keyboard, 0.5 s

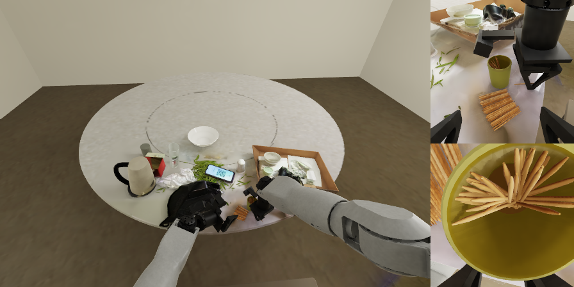R 203 864 533, -1 100 2, 80 0 60, 37. L 61 782 509, 79 31 53, 56 0 -83, 76. Base. Camera 877, 0 64 77, 100 0 0

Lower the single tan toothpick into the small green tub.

R> a2 f1 w2 i1 x2
